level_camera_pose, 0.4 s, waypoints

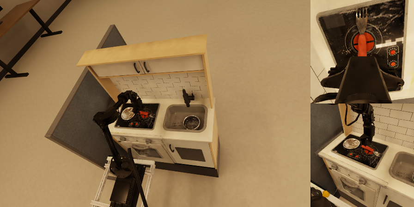R -388 862 676, -1 100 1, -42 1 -91, 39. Camera 980, -25 75 61, 95 32 0
R403715419499600501458501409039

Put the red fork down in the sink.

R403724418500600500459500409040
